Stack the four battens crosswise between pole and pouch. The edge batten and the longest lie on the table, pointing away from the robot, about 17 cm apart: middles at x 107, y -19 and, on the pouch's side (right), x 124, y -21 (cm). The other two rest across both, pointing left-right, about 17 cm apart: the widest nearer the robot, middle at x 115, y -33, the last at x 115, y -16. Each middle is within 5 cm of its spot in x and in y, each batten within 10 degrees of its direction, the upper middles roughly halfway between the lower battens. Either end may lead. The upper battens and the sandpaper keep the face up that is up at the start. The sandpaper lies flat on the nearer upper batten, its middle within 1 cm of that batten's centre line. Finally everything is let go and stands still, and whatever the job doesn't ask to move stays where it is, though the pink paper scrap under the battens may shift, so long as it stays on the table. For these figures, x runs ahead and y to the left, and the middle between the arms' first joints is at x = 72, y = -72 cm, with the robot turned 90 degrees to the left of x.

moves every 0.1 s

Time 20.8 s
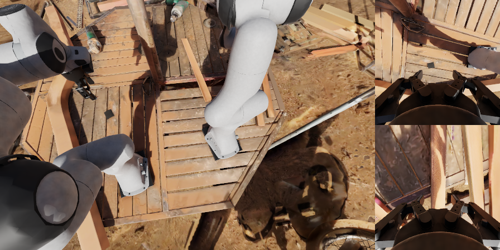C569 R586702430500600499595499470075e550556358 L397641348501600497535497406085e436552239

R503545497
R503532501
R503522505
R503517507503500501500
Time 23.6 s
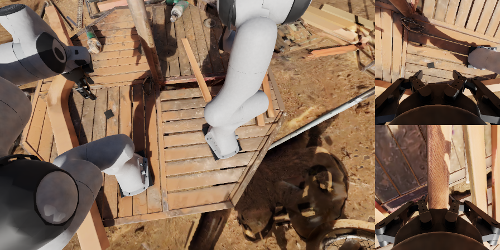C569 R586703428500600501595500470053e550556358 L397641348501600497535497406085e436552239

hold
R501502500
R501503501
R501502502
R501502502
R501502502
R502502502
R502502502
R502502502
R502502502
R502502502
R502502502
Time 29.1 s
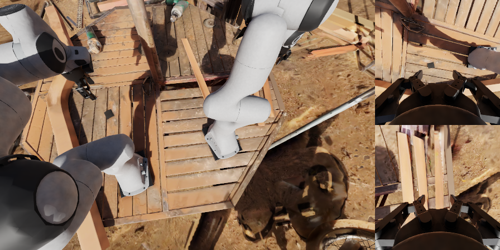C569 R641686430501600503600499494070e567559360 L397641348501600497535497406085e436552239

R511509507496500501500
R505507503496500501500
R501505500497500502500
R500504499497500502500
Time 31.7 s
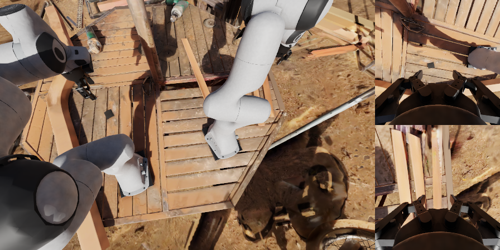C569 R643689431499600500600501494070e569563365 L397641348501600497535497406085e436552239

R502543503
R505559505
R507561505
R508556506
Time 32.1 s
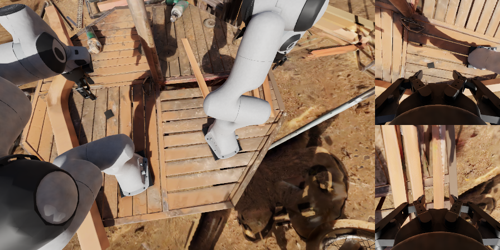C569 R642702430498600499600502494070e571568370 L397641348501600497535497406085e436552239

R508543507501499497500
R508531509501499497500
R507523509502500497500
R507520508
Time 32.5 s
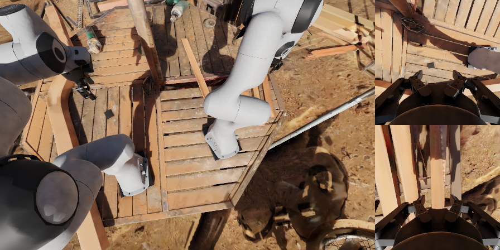C569 R642710431498600499600501495070e573573375 L397641348501600497535497406085e436552239

R504515504
R501512501
R498509501501500498460
R494507501501500498460
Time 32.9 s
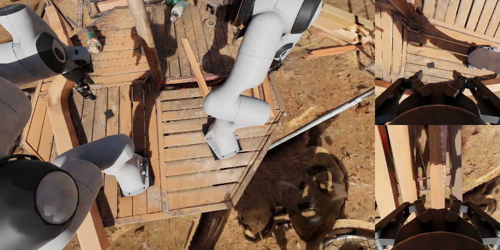C569 R642712431499600499600501495062e574574375 L397641348501600497535497406085e436552239

R495507501501500498460
R496506501501500498460
R498505501501500498460
R499505501501500498463
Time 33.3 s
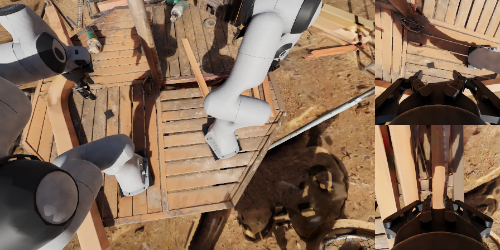C569 R641713431498600499600502495029e574574375 L397641348501600497535497406085e436552239

R499505501501500498472
R499505501501500498472
R499497501501500498472
R499490501
R499480501
R499470501
R499466500
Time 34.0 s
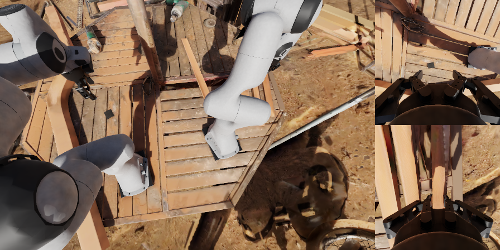C569 R642710432499600500600501495028e573573374 L397641348501600497535497406085e436552239

R498465498
R497473495
R496481494
R496488493
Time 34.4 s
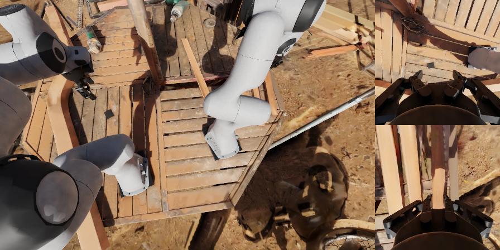C569 R642705432499600502600501496028e572570372 L397641348501600497535497406085e436552239

R496491494
R497492494
R497491496
R498491497
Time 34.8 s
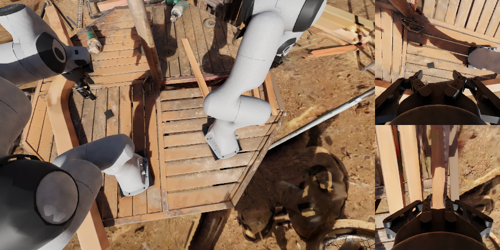C569 R641704431500600500600500496028e572569371 L397641348501600497535497406085e436552239

R498493498
R499495499
R500498499
hold
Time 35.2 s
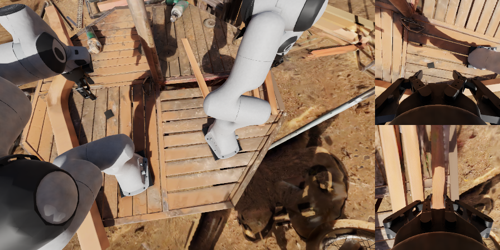C569 R641702431500600500600500495028e571567370 L397641348501600497535497406085e436552239

R501502500
R501502500
R501502501
R501502501
R501502501
R501502501
R501502501
R501502501
R501502501
R501502501
R501502501
R501502501
R501502501
R501501502
R501501502
R501500502
R501500502
R498485503
R495469504
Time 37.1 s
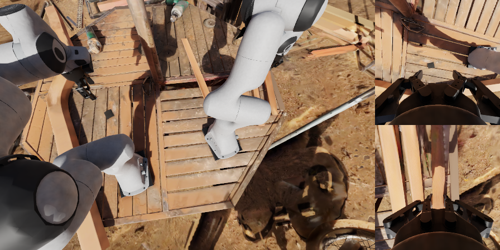C569 R641702431500600500600500495028e570567369 L397641348501600497535497406085e436552239

R478449509500498500490
R460432511500497501490
R434439517501494502490
R416452518501492502490
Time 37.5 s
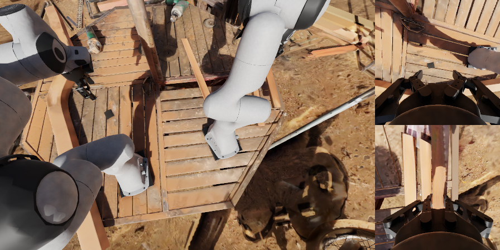C569 R632688438502600500600498501028e565561364 L397641348501600497535497406085e436552239

R404474516500490502490
R400490514499490502490
R402501513499489502490
R406506515500489502490
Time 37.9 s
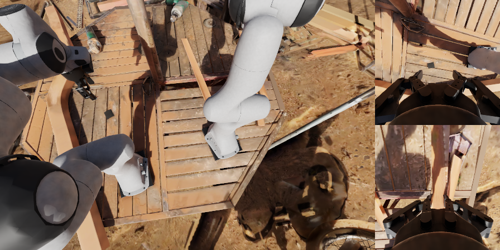C569 R602684447501600500599499513028e557557359 L397641348501600497535497406085e436552239

R411510517500491501490
R415513519501492500490
R419520520501493500490
R422529521501493499490
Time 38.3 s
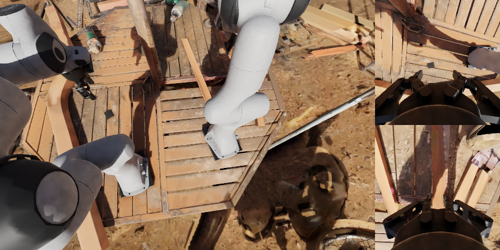C569 R574689454500600500597500523028e551558361 L397641348501600497535497406085e436552239

R435542519501494499490
R448551518500496499490
R469551515
R486547512
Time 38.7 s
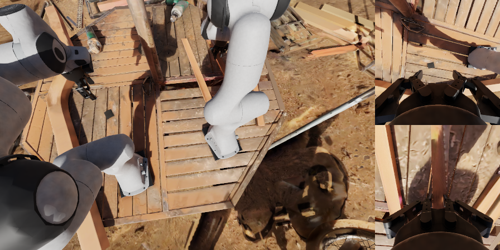C569 R558702457501600499595499530028e545564369 L397641348501600497535497406085e436552239

R497535510
R501525508502502502490
R501517507502502502490
R500512506502502502490
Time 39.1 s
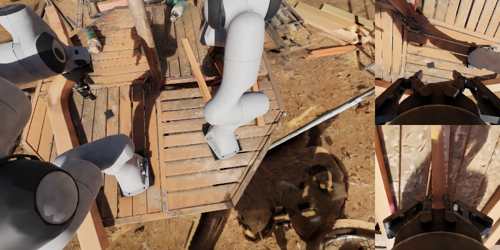C569 R558711459502600500596498529028e544569375 L397641348501600497535497406085e436552239

R501507504501501502490
R501504503501501503490
R501503502501501503490
R501503502501501503490
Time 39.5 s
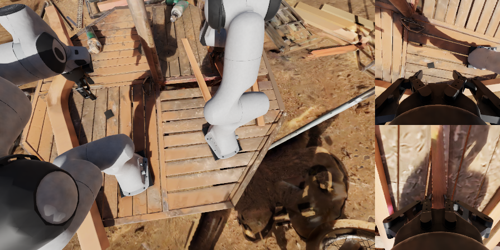C569 R558711459502600500596498529028e544569375 L397641348501600497535497406085e436552239

R500503502
R500503502
R500503501
R500503501
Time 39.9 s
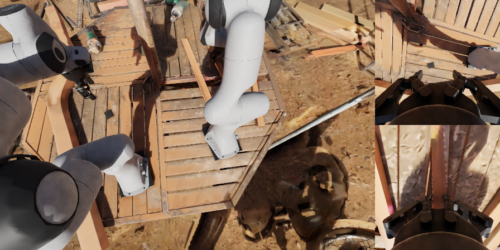C569 R558711459501600500596499528028e545569375 L397641348501600497535497406085e436552239

R500503501
R500503501
R500503501
R500503501
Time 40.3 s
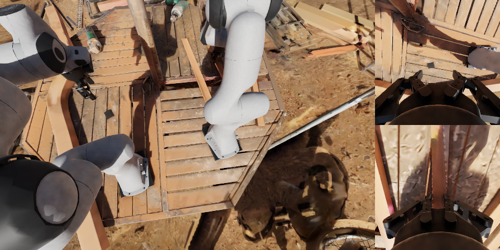C569 R558711459500600500596500528028e545569375 L397641348501600497535497406085e436552239

R500503501501500500532
R500503501501500500532
R500503501501500500532
R499502499500500500523
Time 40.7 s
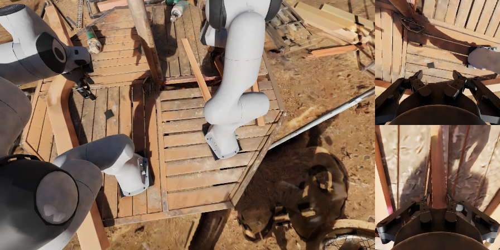C569 R558712460500600501596500528051e545569375 L397641348501600497535497406085e436552239

R500486497499500500514
R500469496499500500505
R514450483499503500513
R527434468498506500513
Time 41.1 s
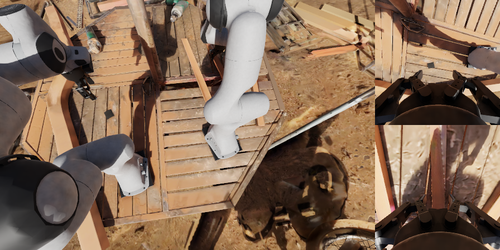C569 R559707461500600503596500527067e546567373 L397641348501600497535497406085e436552239

R547443446498511500510
R560459429498515499500
R567478417497518500500
R568491413497519500500
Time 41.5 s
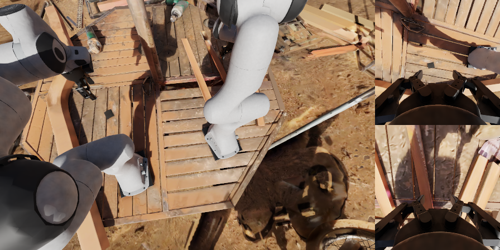C569 R578696447499600502599500513073e552558361 L397641348501600497535497406085e436552239

R567497416498519499500
R564499420499518499500
R551510432499515499500
R539521443500512500500
